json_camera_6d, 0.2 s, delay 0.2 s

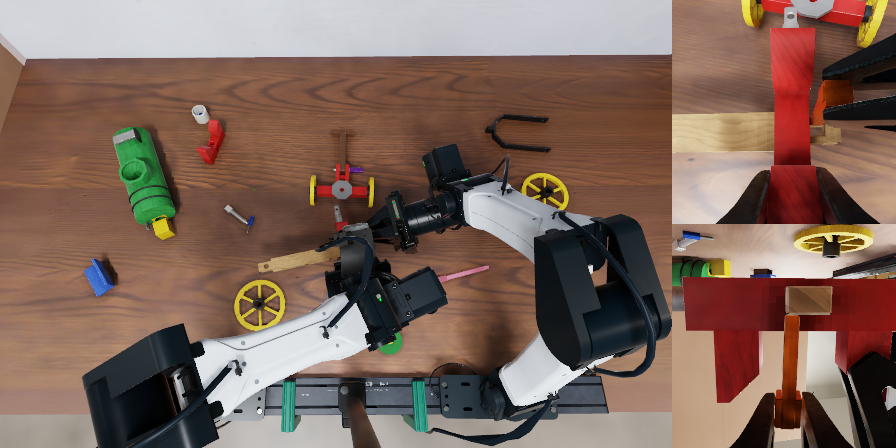R 43 21 695, -94 29 20, 21 92 -33, 10. L 26 68 691, -14 -34 93, 98 -18 8, 20. Camera 794, 0 -34 -94
{"right": {"position": [0.043, 0.021, 0.695], "rotation": [0.283, 0.265, 0.922, 0.212, 0.920, -0.330], "gripper": 0.010}, "left": {"position": [0.026, 0.068, 0.691], "rotation": [-0.143, -0.924, -0.355, 0.980, -0.183, 0.079], "gripper": 0.020}}

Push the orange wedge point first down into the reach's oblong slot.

{"right": {"position": [0.043, 0.022, 0.702], "rotation": [0.285, 0.275, 0.918, 0.218, 0.914, -0.342], "gripper": 0.000}, "left": {"position": [0.026, 0.068, 0.692], "rotation": [-0.150, -0.922, -0.357, 0.979, -0.189, 0.075], "gripper": 0.005}}
